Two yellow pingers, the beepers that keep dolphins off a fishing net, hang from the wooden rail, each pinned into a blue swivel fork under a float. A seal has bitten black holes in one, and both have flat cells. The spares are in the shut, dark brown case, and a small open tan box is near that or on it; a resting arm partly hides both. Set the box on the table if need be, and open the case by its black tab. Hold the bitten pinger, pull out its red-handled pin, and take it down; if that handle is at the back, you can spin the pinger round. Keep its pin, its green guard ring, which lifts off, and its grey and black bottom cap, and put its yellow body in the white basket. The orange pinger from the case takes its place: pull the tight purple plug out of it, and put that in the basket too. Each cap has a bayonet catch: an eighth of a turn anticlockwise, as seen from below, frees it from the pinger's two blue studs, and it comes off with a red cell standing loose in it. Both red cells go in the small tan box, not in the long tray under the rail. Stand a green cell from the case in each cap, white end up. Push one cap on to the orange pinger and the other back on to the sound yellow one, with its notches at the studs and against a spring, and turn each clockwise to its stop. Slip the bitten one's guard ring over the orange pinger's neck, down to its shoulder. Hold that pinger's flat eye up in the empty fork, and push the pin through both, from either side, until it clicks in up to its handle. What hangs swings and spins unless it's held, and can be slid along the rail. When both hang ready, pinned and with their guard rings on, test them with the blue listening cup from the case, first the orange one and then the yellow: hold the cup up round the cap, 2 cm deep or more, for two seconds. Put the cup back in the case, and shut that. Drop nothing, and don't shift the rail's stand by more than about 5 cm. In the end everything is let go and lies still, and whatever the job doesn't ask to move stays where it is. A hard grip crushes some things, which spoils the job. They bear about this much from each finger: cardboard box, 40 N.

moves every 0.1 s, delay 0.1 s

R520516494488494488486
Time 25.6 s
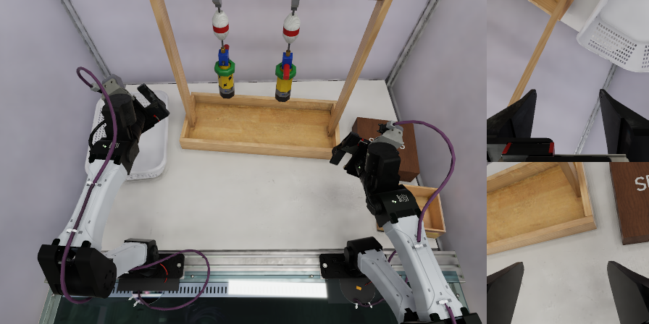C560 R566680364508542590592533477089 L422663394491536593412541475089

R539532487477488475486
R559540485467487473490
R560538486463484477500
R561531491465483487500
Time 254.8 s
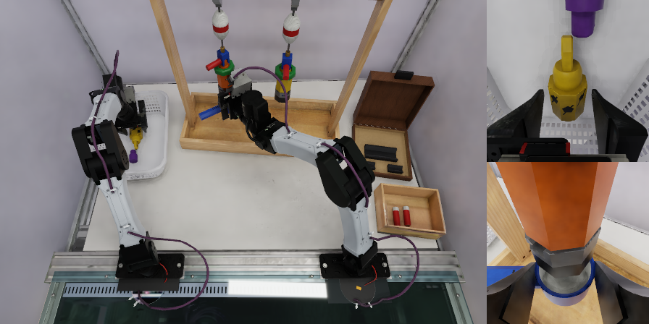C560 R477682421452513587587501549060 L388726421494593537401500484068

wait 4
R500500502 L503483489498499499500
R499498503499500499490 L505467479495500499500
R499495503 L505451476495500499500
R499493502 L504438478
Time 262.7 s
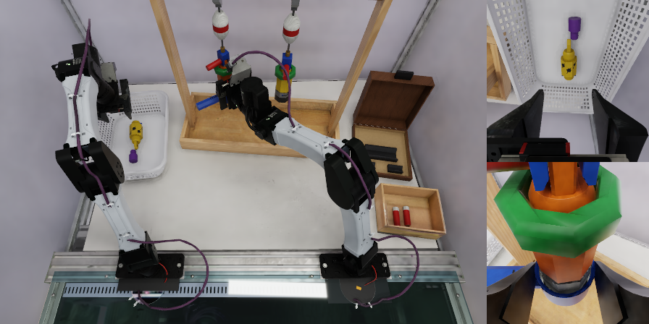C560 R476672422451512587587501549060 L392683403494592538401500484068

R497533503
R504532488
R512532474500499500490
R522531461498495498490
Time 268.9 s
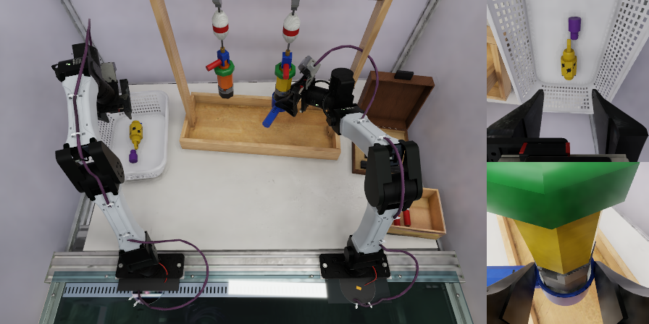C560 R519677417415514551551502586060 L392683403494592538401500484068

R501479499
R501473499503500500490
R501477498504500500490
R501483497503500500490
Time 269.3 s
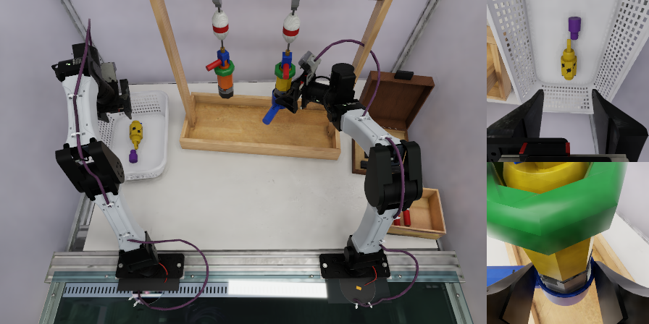C560 R519673418415515551551502586060 L392683403494592538401500484068

R501488495
R501488495
R501487496504500500490
R500486496504500500490
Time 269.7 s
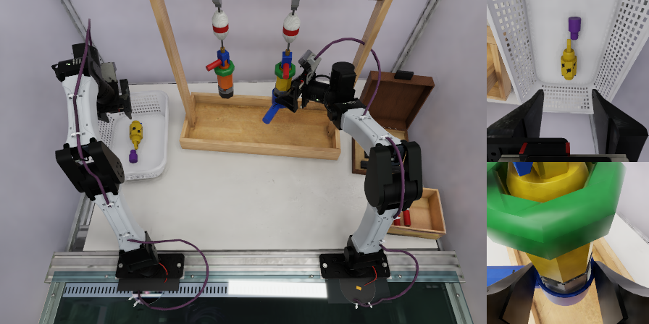C560 R519673417415515550551503586060 L392683403494592538401500484068

R500486496504500500490
R500487497504500500490
R501492498
hold
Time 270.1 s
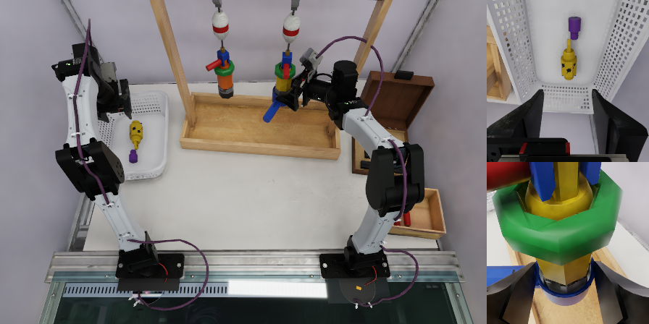C560 R519669416415513551551500586060 L392683403494592538401500484068

R500503501
R500504502
R500504502
R500504502
R500504501
R500504501
R500504501
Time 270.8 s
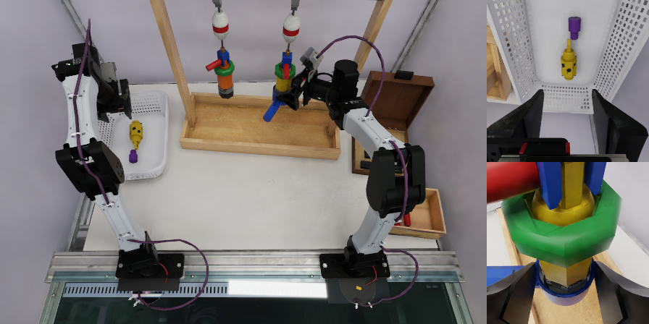C560 R519669416415513551551499586060 L392683403494592538401500484068

R500504501
R501504501
R501504501
R500504501
R500504501
R500504501
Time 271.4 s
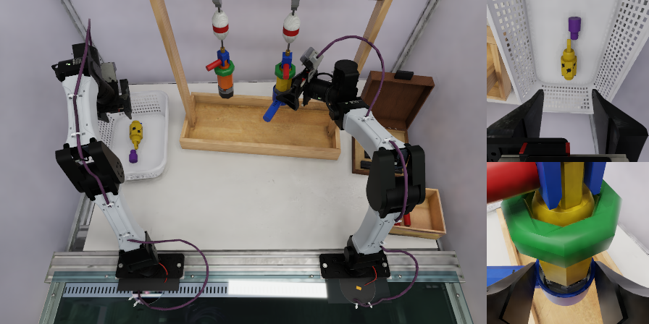C560 R519669416415513551551499586060 L392683403494592538401500484068

R500504501
R500504501
R500504501
R500504500
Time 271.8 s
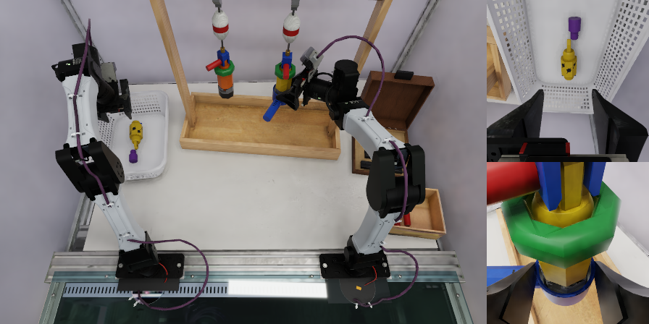C560 R519669416415513551551499586060 L392683403494592538401500484068

R500504500
R500502500
hold
hold
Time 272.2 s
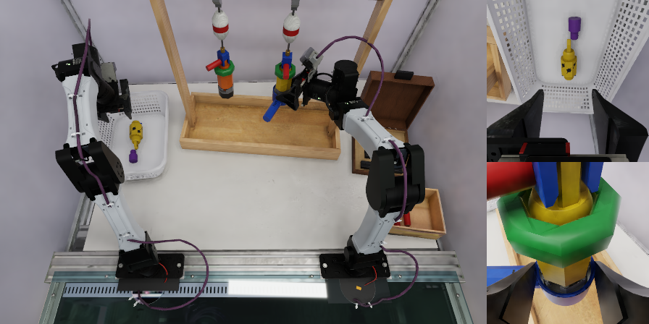C560 R519669417415513551551499586060 L392683403494592538401500484068

hold
hold
hold
hold
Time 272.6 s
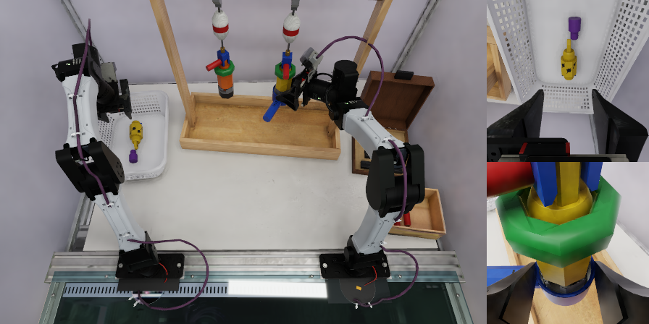C560 R519669417415513551551500586060 L392683403494592538401500484068

hold
hold
hold
hold
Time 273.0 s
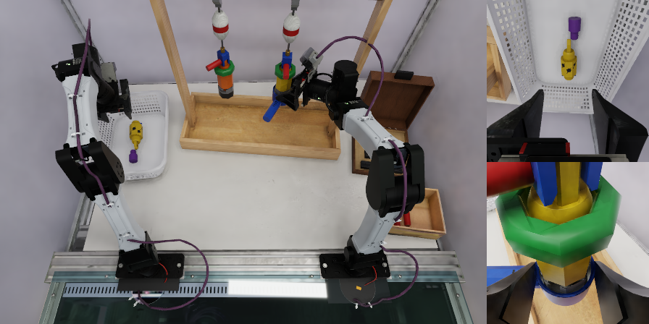C560 R519669417415513551551500586060 L392683403494592538401500484068

R499506500501500500490
R499512501503500501490
R499520502
R500522503
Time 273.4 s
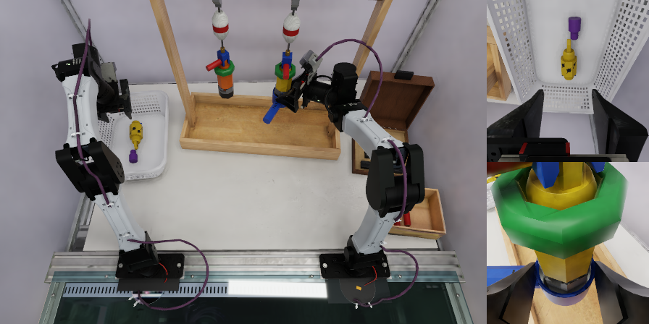C560 R519674416415513551551500586060 L392683403494592538401500484068

R499522503
R499519502503499501490
R508515490503500500490
R518511479502501500490
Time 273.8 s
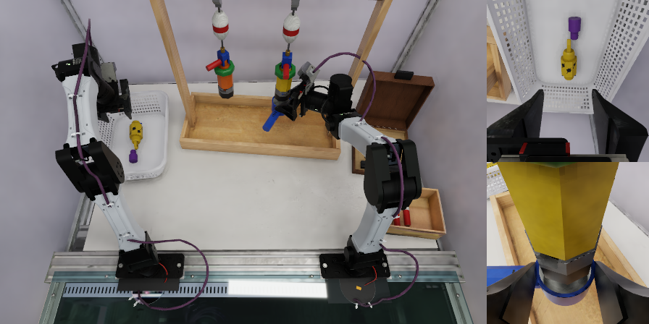C560 R519683416415514551551500586060 L392683403494592538401500484068

R522506466501505500490
R525492460502510500490
R518475452506513501490
R511471447507516501490
